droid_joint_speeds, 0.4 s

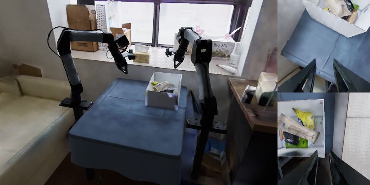R joints 25 128 135 -91 -14 -65, 383 -179 181, -1 26 -97, 100 1 -1, 31. L joints -52 83 75 -59 3 7, 196 130 185, 20 -35 -92, -87 -49 0, 45. Camera -879 -256 671, 84 23 -50, 26 -96 0

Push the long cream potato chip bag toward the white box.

done
